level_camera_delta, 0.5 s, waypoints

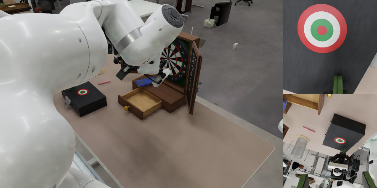R -59 414 737, -40 75 53, -55 27 -79, 72. L -378 648 970, -1 100 0, -46 -1 -89, 0. Camera 720, 0 58 82, 100 0 0

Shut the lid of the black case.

R537518519506516509501 L499502498499500500499
